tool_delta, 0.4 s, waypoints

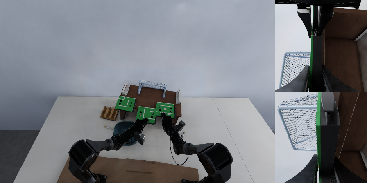R 180 762 462, -26 3 96, 1 100 -3, 14. L 65 762 419, 77 1 63, 0 100 -1, 14. Camera 987, 1 75 66, 100 -1 0

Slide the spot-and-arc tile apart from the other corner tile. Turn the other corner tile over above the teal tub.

R505501500499502500486 L528500469500502502486
